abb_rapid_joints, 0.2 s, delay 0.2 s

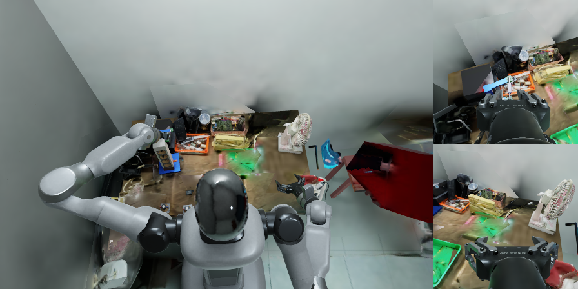R joints -120 74 72 135 20 -33 -38, 302 -347 242, 79 21 -57, 25 -97 0, 102. L joints 106 28 -61 -113 -128 36 -24, 536 248 364, 53 -18 -83, -33 -95 0, 36. Camera -193 9 1502, 49 -1 -87, -6 -100 -2
T_ROB_R: MoveAbsJ [-119.8,73.6,72.1,134.9,19.8,-32.9,-38.3], vmax, fine, tool0;
T_ROB_R: g_MoveTo 101.8;
T_ROB_L: MoveAbsJ [105.8,28.2,-61.0,-112.9,-127.5,35.6,-23.8], vmax, fine, tool0;
T_ROB_L: g_MoveTo 35.9;

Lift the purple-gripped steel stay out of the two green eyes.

T_ROB_L: MoveAbsJ [105.8,33.1,-56.2,-111.2,-127.9,30.5,-20.1], vmax, fine, tool0;
T_ROB_L: g_MoveTo 34.6;
